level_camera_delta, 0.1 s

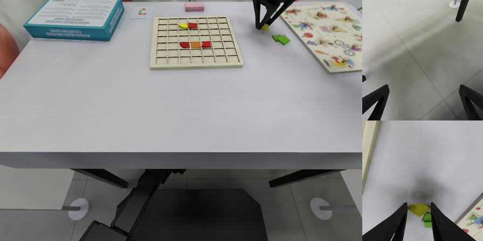R 222 247 442, 2 100 -2, 86 -1 52, 33. L -19 651 227, 37 63 68, 83 12 -55, 99. Base. Camera 274, -1 87 49, 100 1 0

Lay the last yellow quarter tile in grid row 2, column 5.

R467496499500493501494 L500500500 B500500500
